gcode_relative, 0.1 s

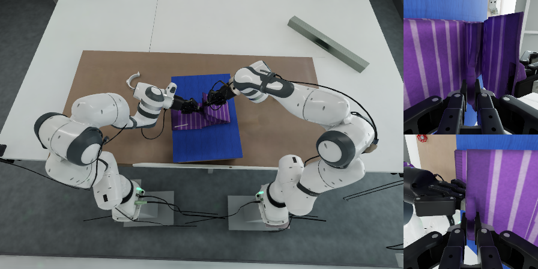R 401 -24 209, -17 75 -65, 6 -65 -76, 12. L 394 11 159, -2 -88 -47, 4 -47 88, 12. Camera -197 -1 1182, 40 0 -92, 2 -100 1

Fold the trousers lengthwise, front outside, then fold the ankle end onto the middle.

T1 G91 G1 X0.0 Y0.0 Z0.0 A0.0 B0.0 C0.0 S0.1
T2 G91 G1 X0.0 Y-0.5 Z0.6 A0.0 B0.0 C0.0 S0.0
